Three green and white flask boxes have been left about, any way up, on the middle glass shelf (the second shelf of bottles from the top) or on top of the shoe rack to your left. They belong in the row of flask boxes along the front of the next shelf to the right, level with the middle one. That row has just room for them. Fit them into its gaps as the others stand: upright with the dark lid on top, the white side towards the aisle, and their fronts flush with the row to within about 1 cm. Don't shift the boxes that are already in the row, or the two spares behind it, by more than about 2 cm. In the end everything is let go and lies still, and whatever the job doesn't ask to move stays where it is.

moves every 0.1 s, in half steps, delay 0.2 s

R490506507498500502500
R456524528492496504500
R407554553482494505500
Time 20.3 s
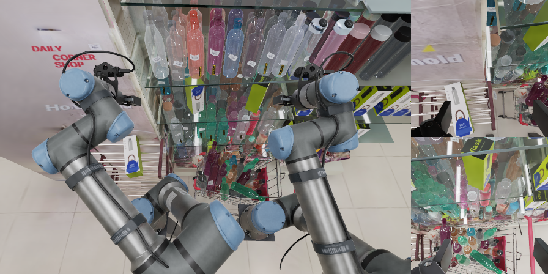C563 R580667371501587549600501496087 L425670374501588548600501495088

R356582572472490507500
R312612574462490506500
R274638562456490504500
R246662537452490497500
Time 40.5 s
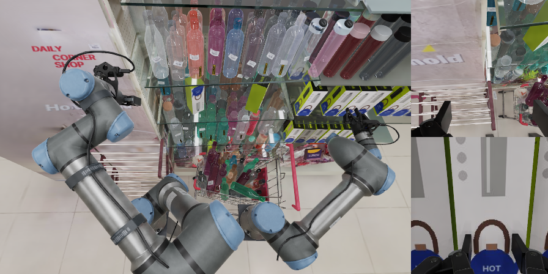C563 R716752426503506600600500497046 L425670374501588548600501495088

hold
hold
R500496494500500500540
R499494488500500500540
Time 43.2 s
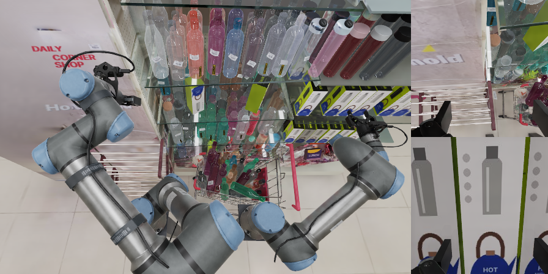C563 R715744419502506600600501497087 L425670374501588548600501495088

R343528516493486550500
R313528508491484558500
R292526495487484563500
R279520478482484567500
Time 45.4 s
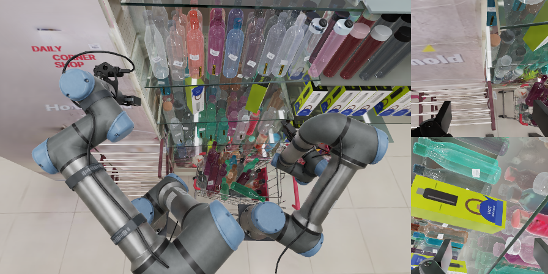C563 R607748398462519590538593496087 L425670374501588548600501495088

R460502540489504523500
R452502545487504525500
R443502549484504529500
R435502553482506533500
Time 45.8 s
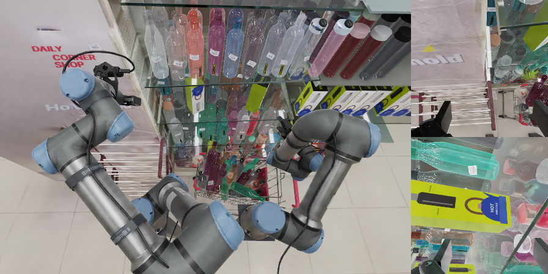C563 R602749403461521590528596490087 L425670374501588548600501495088

R427500556482508535500
R419498558482508537500
R411496557480508539500
R405494555480508543500
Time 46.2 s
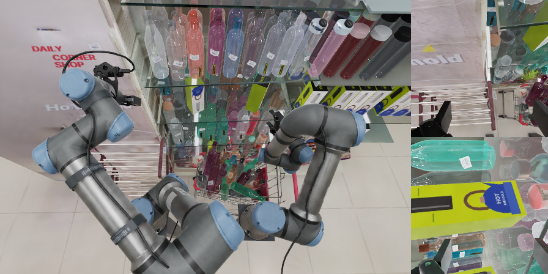C563 R589749414460523589504597477087 L425670374501588548600501495088

R399494551480510545500
R393494546480510545500
R390496542477510547500
R386492538477510547500
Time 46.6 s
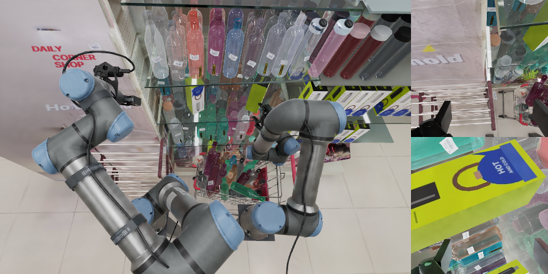C563 R572748424459523588477591466087 L425670374501588548600501495088

R382490534479510549500
R380488528479510547500
R381488522479510547500
R381488514479508547500
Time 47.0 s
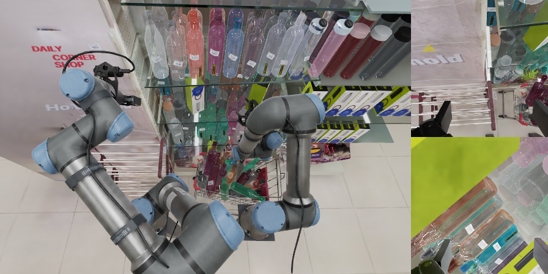C563 R551747430458523588449574456087 L425670374501588548600501495088

R383486508479508547500
R388486502482508545500
R392488496482508543500
R398486493484508541500
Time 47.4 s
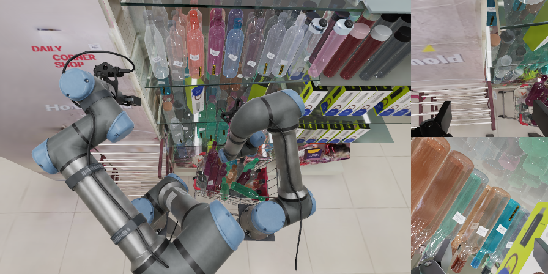C563 R529745433456522587428550451087 L425670374501588548600501495088

R404486489484506539500
R413486485484506535500
R421488484486504531500
R433490484489504527500
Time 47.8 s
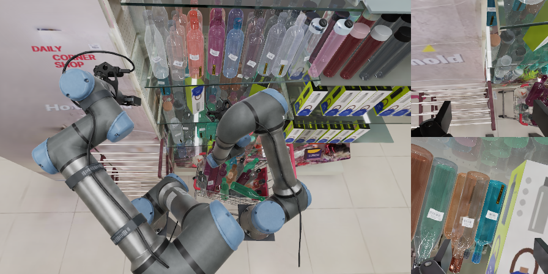C563 R511743431455520587416524451087 L425670374501588548600501495088

R445492487491504524500
R455492488493504520500
R466494490493502514500
R480496493496500508500
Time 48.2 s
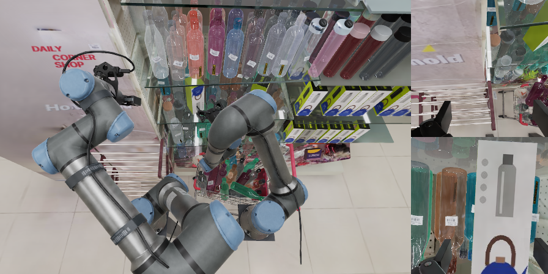C563 R499741429454518587412506452087 L425670374501588548600501495088

R492498498
hold
hold
hold
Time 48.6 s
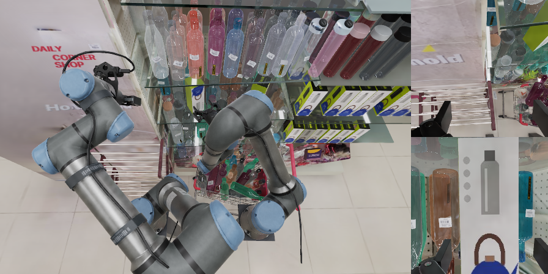C563 R496741428454518587412500453087 L425670374501588548600501495088

hold
R496502508
R493506516500502500500
R491508522
R493512522
R489510523
R489508523
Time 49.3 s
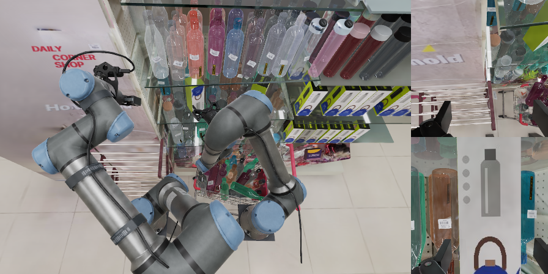C563 R495741430454518587412500453087 L425670374501588548600501495088

R489506525
R491506524
R491508526
R489508523
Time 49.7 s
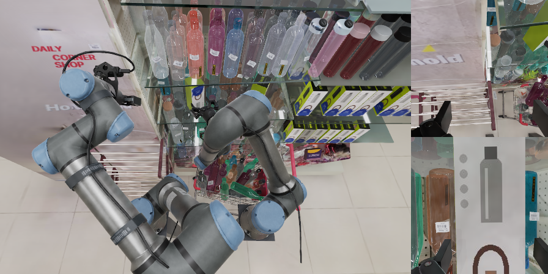C563 R492742434454518587411500453087 L425670374501588548600501495088

R489508523
R491506522
R495506516
R495504510
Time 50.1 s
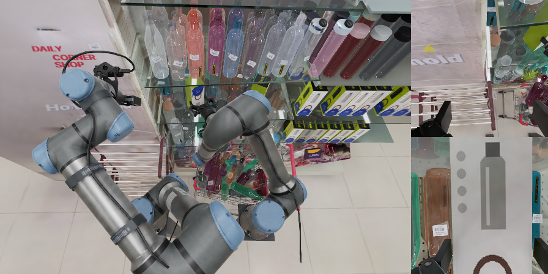C563 R490743438454518587411500453087 L425670374501588548600501495088

R498504508
R498504506
R498504506
R500504504500500500463
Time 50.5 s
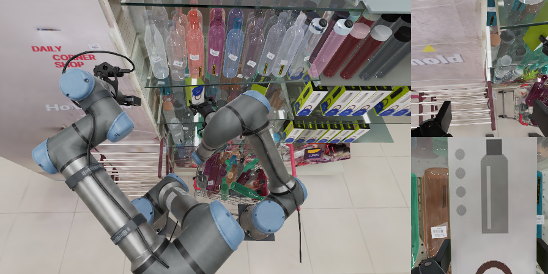C563 R489744440454518587411500453087 L425670374501588548600501495088

R500504504500500500463
R500504502500500500464
R500504502500500500477
R500504502500500500477
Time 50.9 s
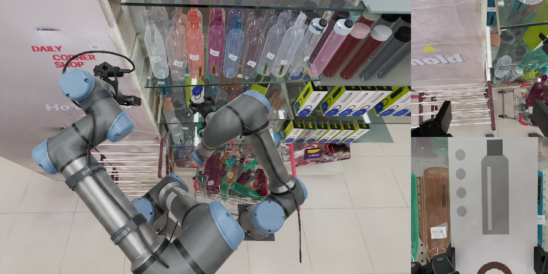C563 R489744441454518587412500453073 L425670374501588548600501495088

R500502500500500500477
R502494500
R502486500
R500474500
R500466500
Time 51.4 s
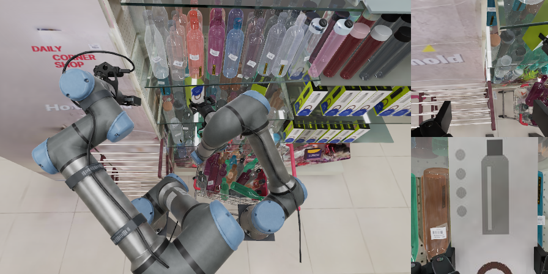C563 R489744441454518587412500453073 L425670374501588548600501495088

R500464500
R500464500
R500476500
R500486500
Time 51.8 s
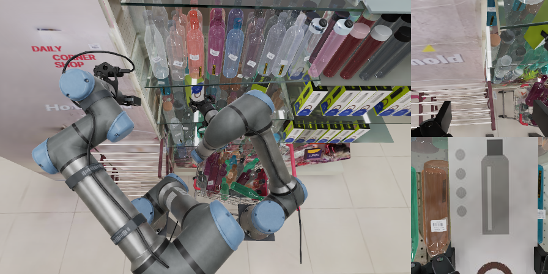C563 R489739441454518587412500453073 L425670374501588548600501495088

R500496500
R500496500
R500496500
R500496500
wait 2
R504496498
R516496497504498494490
R536496494509494488490
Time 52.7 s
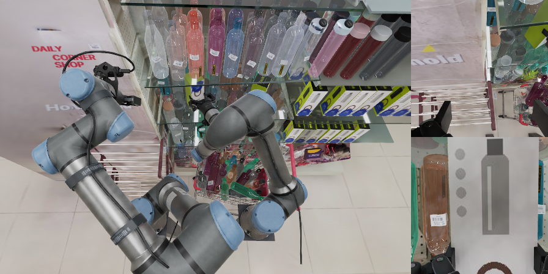C563 R489737441454518587412500453073 L425670374501588548600501495088

R555496491513492481490
R571492486515488475490
R583490478520488469490
R596488469524484465490
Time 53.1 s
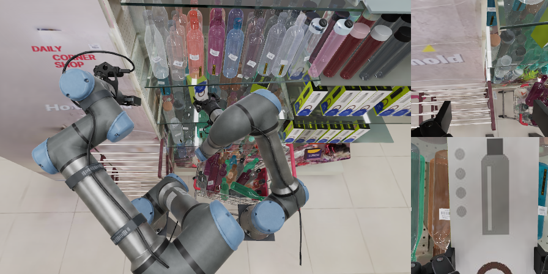C563 R495736440453517586413507451073 L425670374501588548600501495088

R600486457526484463490
R605482449530482460490
R605480440532482458490
R606480430534482458490
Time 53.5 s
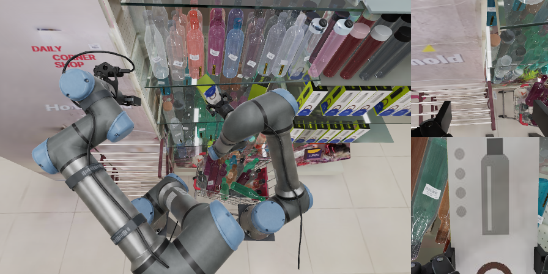C563 R513734434447515584424536446073 L425670374501588548600501495088

R600478421536482458490
R593478415538484458490
R583476412538484458490
R573478410536486462490
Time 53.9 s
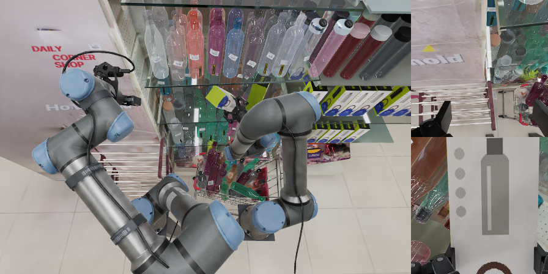C563 R532730421441511580444566450073 L425670374501588548600501495088

R565478413534486464490
R552482417532488468490
R542482426528490471490
R531486438523494477490
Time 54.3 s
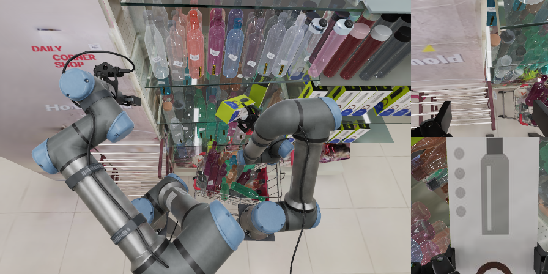C563 R544726406437508577464585461073 L425670374501588548600501495088

R525490453517496483490
R514496471511496491490
R505498488
hold
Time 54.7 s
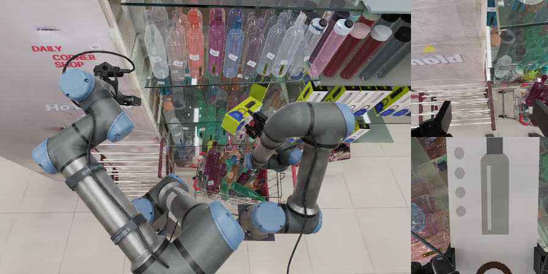C563 R551723394434506575481595475073 L425670374501588548600501495088

hold
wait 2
R526504503502506494490
R594510507513522483490
R682516504522542465490
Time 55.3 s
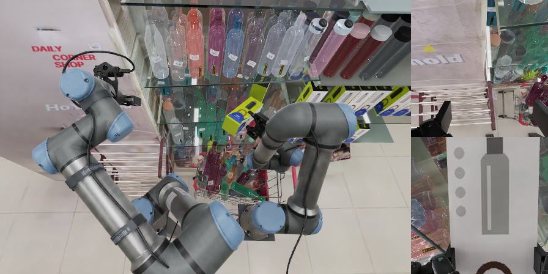C563 R552723393434506575482595476073 L425670374501588548600501495088

R745522487527554451490
R760524464523558445490
R729524448517550449490
R655516454510536464490
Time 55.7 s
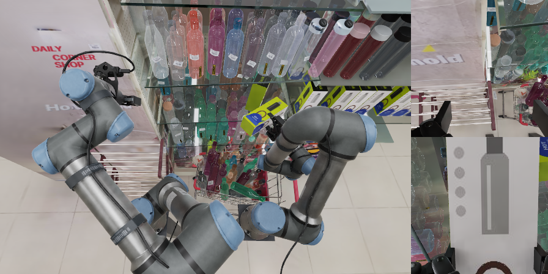C563 R584725392457508590500600491073 L425670374501588548600501495088

R571508476505516482490
R516504493
hold
hold
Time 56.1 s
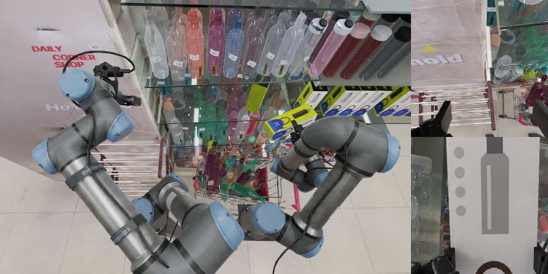C563 R610728386477509597519598496073 L425670374501588548600501495088

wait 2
R504500502500500498490
R515502511503502490490
R535506522507504478490
R554510533514504467490
R572514542516506457490
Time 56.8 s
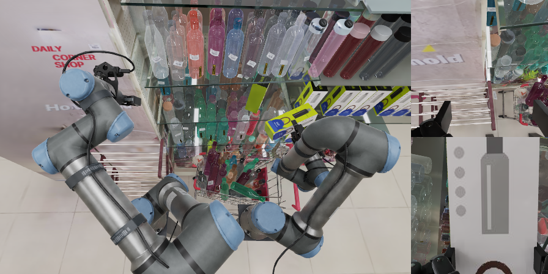C563 R611728386477509597521598496073 L425670374501588548600501495088

R584516547519508449490
R596518549519510441490
R608520548519512435490
R614520544520514431490
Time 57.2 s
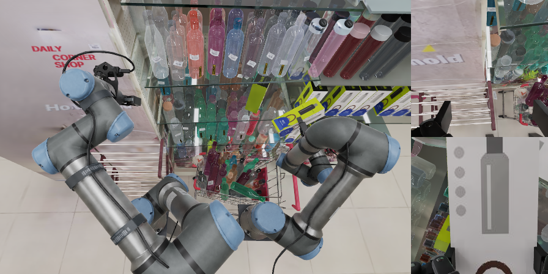C563 R625731394484503599549587505073 L425670374501588548600501495088

R616520540518516431490
R616518534518516431490
R615518528514516433490
R609518522513516435490
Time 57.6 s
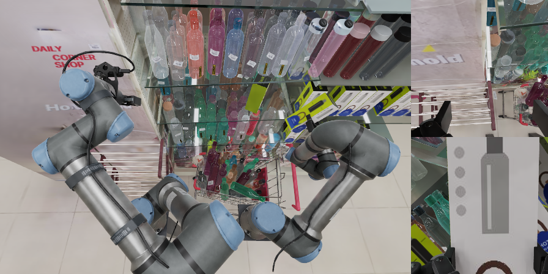C563 R645734402492496600582557509073 L425670374501588548600501495088

R599516515511516441490
R588514511509514448490
R572510506506512456490
R554508505504510468490
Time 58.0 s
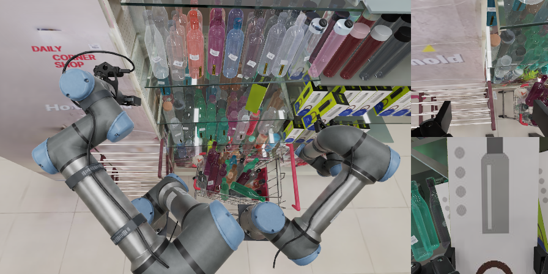C563 R664737406499489599598519503073 L425670374501588548600501495088

R532506502503506480490
R514504501500504492490
hold
hold
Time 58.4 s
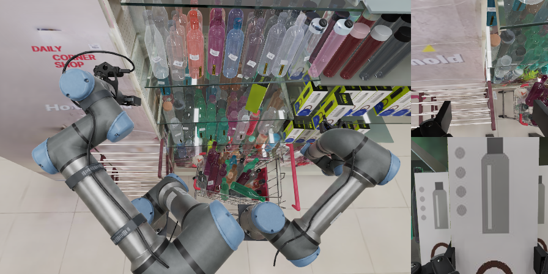C563 R673738407503487599600501497073 L425670374501588548600501495088

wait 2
R500498506
R499500512502500500490
R499500518
R499502518504500500490
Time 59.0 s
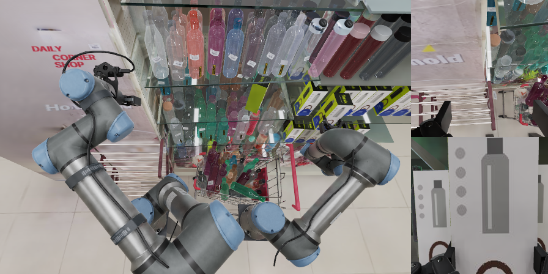C563 R674739407503487599600500497073 L425670374501588548600501495088

R501504524
R501506528
R500508532
R500508532
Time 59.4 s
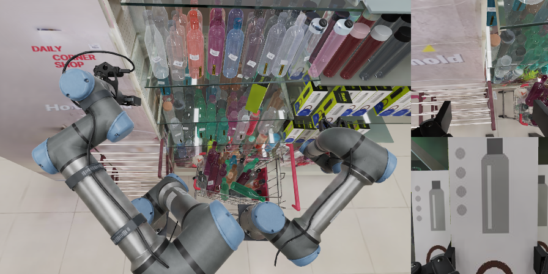C563 R674738411503485599600500497073 L425670374501588548600501495088

R502508532
R502506532
R502506532
R500506532
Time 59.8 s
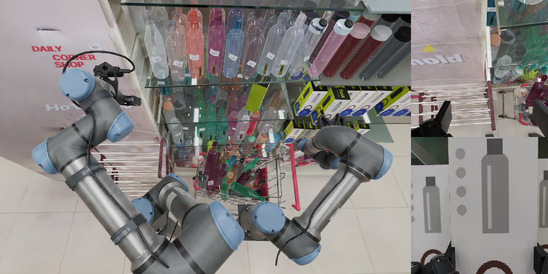C563 R674739416503485599600500497073 L425670374501588548600501495088

R500508532
R500508530
R501510524
R501510518
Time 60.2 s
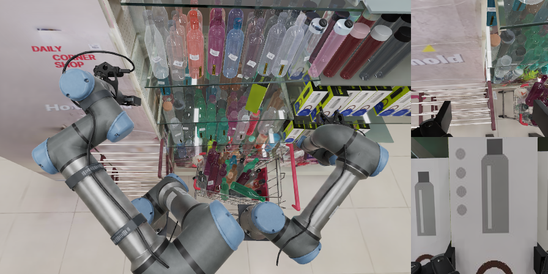C563 R674740423503485599600500497073 L425670374501588548600501495088

R501512514
R501512514
R501510510
R500506506
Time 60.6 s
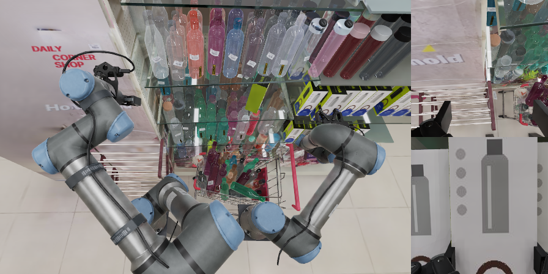C563 R674742426503485599600500497073 L425670374501588548600501495088

R500502500500500500515
R500502498500500500515
R500502498500500500515
R500504498500500500509
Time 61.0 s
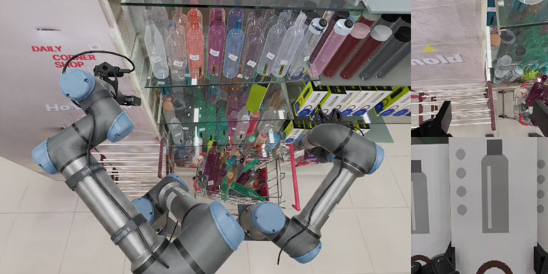C563 R674742427503485599600500497075 L425670374501588548600501495088

hold
hold
R501508490
R501514480
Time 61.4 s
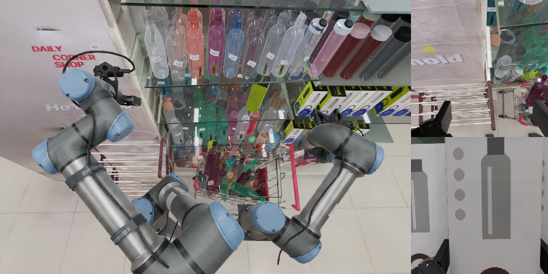C563 R674742427503485599600500497087 L425670374501588548600501495088

R499518474
R499518474
R499518474
R499518474
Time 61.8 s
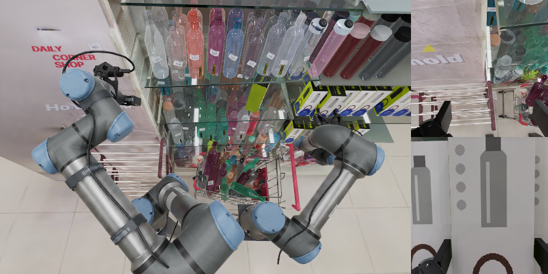C563 R674745423503485599600500497087 L425670374501588548600501495088

R499518474
R499518474
R499522482500500500460
R499524490500500500460
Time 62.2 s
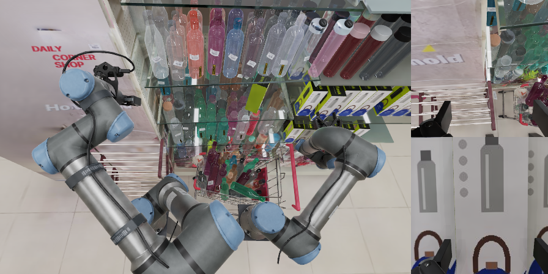C563 R674748419503485599600500497087 L425670374501588548600501495088

R500518498500500500460
R500506500500500500475
R502500508500500500489
R501500516
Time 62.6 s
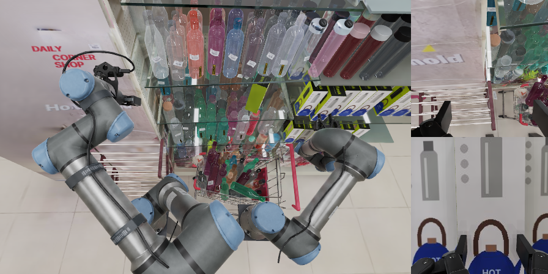C563 R674751417503485599600500497051 L425670374501588548600501495088

R501498524
R499500524
R501500524
R501502524
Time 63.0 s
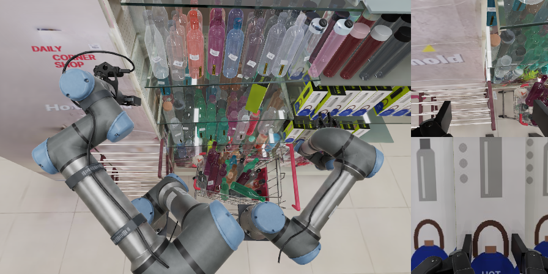C563 R674751419503485599600500497045 L425670374501588548600501495088

R501500526
R499500524
R499500520
R499500514
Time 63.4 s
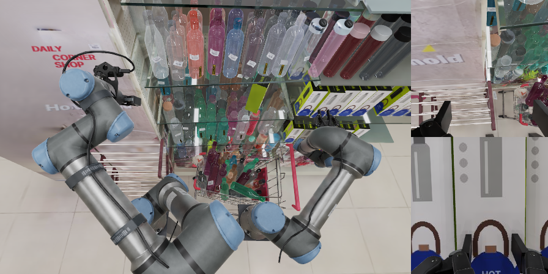C563 R674751423503485599600500497045 L425670374501588548600501495088

R501500512
R501500512
R499500510
R500500506
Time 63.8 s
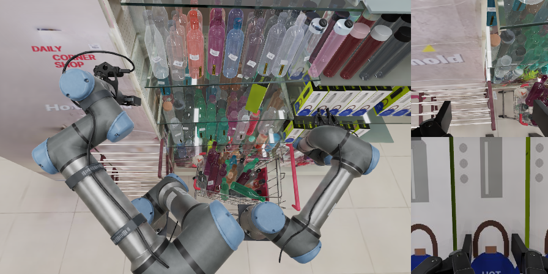C563 R674751426503485599600500497045 L425670374501588548600501495088

R500500502
hold
R498500494500500500540
R499498486500500500540
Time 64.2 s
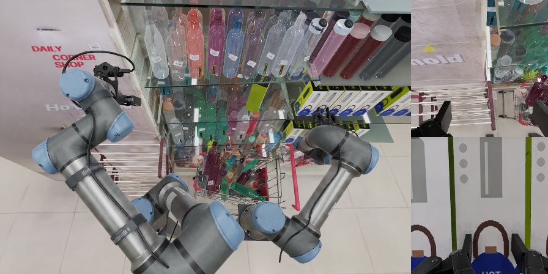C563 R674751427503485599600500497045 L425670374501588548600501495088

R499490480500500500540
R501478482500500500529
R501474482500500500517
R499474482500500500505
